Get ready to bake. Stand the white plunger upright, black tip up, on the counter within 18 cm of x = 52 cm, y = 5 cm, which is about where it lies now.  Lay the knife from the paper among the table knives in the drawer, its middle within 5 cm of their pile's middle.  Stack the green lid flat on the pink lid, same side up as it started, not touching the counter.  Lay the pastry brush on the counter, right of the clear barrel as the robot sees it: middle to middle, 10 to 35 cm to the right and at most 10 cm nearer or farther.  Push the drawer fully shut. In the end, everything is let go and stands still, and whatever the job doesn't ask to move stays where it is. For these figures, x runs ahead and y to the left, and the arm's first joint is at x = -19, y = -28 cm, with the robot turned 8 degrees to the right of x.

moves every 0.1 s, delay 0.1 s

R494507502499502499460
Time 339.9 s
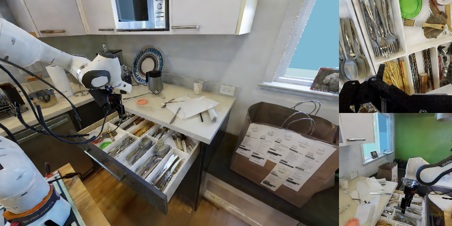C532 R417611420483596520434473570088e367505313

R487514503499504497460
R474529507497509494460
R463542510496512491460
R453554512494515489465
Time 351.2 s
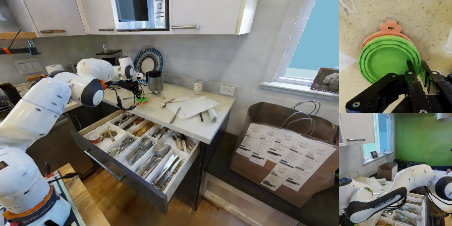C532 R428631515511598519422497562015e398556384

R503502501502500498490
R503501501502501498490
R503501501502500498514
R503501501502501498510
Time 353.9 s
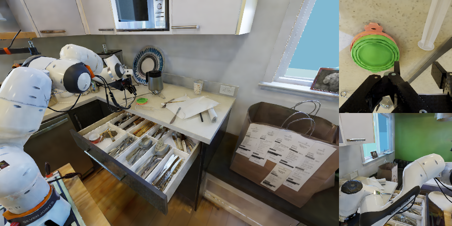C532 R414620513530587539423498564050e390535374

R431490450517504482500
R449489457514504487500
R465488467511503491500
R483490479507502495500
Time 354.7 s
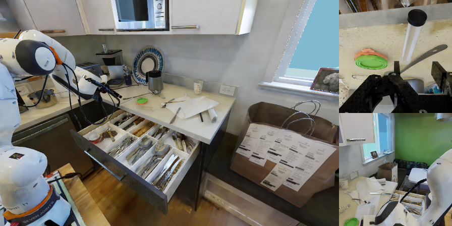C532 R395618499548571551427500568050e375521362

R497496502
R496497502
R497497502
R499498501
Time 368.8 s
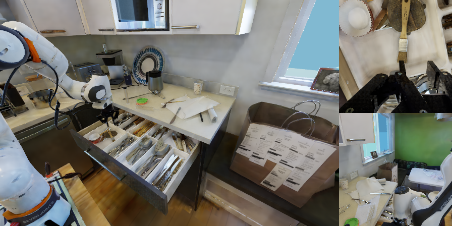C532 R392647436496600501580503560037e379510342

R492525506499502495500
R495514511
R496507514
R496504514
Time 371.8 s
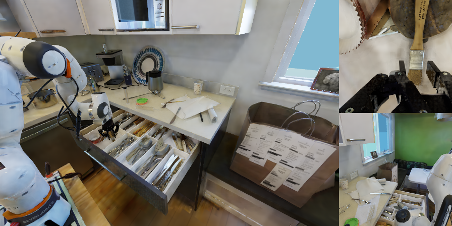C532 R389673436499600499581501559037e388521359

R500510507
R500506506
R500504505
R500504505500501499463
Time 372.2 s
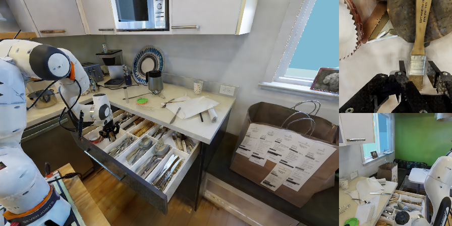C532 R389675436499600500581501559037e389522361

R500505504500501499463
R500504503500500500466
R499504502500500500476
R500504501500500500478
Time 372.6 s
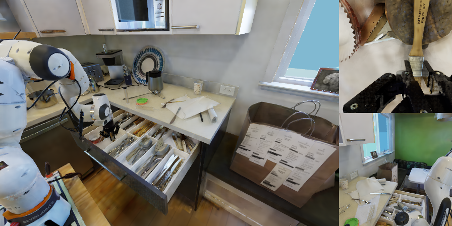C532 R389675437500600500581500559022e388523361

R500504501500500501478
R500503500500500501478
R499503500
R499503500
R499503500
R499503499
R499503499
R499503499
R499503499
R499503499
R499503499
R499503499
R499503499
R499503499
R499503499
R499503499
R499503499
R499503499
R499503499
R499494499
R499485499
R501470499
R502455499500498501490
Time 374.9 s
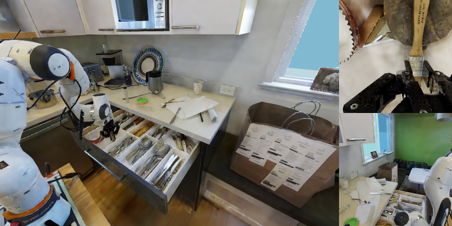C532 R389674438500600500581500558022e388522360

R506433497499496500490
R510415494499494499490
R523407493498492499490
R534407491498491499490
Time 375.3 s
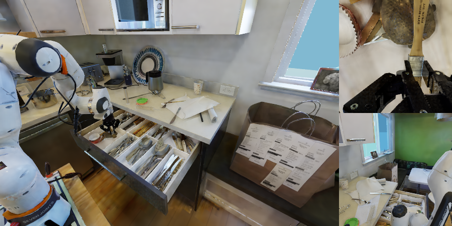C532 R391661441499600502580500560022e385518355

R550419490498491499490
R561432491498491500490
R569446493497491501490
R572455496497491502490
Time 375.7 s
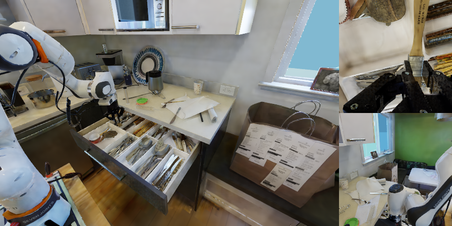C532 R409638443502600502574497567022e382511343

R573460499497491503490
R572462502498491503490
R572466504498491504490
R572470506498491504490
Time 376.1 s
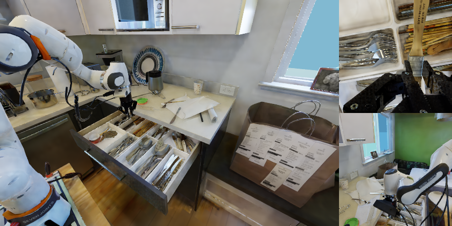C532 R434627443503600502569496572022e387512343

R574477506498491504490
R576483507498490504490
R577492507497490504490
R579498507497490503490
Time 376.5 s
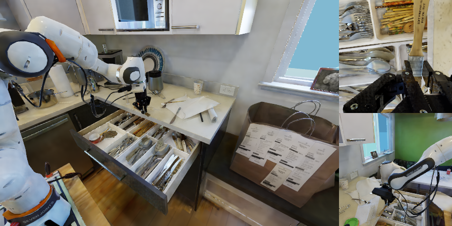C532 R458623445502600502564497577022e396517348

R572502507498491503490
R566503506498491503490
R549500505498493503490
R536496504498494503490
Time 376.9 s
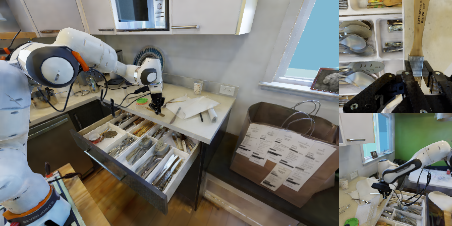C532 R477626446502600501559498580022e406525353

R518492504499495503490
R507488502499496503490
R500486500499497503490
R497485497499497503490
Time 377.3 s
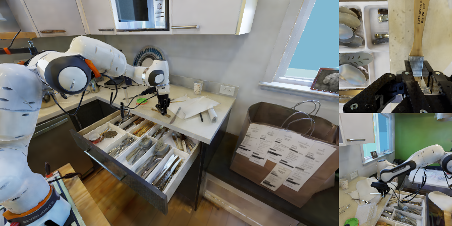C532 R485629448502600501558498582022e411530357

R495485496499497502490
R495486496499498502490
R495487496499498502490
R495490497
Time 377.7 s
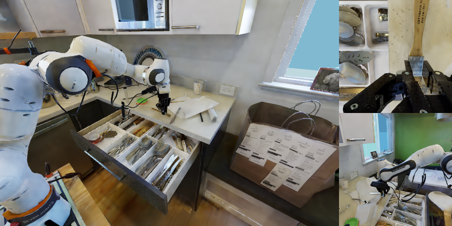C532 R485627448501600500556500583022e412531357

R496493497
R497496497
R498499498
R498501498
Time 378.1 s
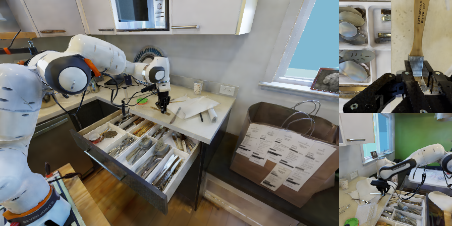C532 R484624447500600500555500583022e411530356

R498502498
R498502499
R498501499
hold
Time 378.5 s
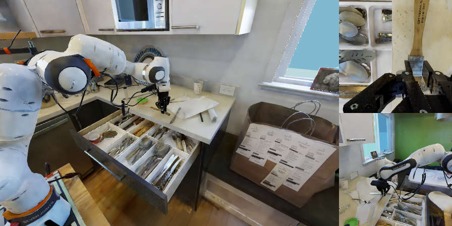C532 R484625447500600499555501583022e411530356

hold
hold
hold
hold
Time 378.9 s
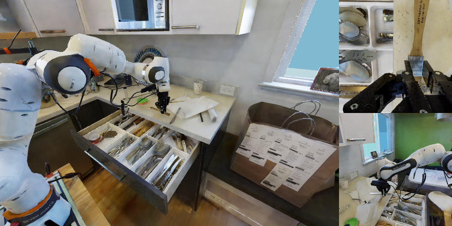C532 R484625447500600499555501583022e411530356

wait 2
R501509502
R501517502
R501521502
R502524502
R503523503
